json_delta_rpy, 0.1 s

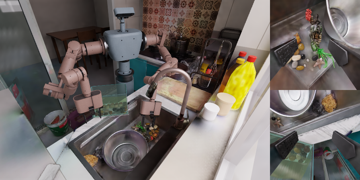R 425 -410 62, 1 0 -100, 2 -100 0, 82. L 533 -60 -79, 32 -34 -89, -27 -93 25, 72. Camera 1101 -463 706, -73 38 -56, 46 89 0

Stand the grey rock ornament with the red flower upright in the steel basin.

{"left": {"position": {"x": 1.5, "y": -1.3, "z": -0.1}, "rotation": {"roll": -0.3, "pitch": -0.6, "yaw": 0.1}, "grip": 0.86}}
